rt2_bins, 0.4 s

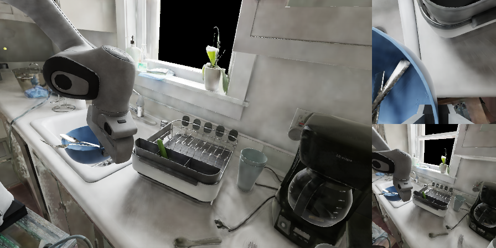R 218 -236 162, -2 23 -97, -36 -91 -20, 3. Camera -109 -601 483, 85 32 -42, 40 -91 11

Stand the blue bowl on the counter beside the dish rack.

0 105 98 124 127 128 139 255
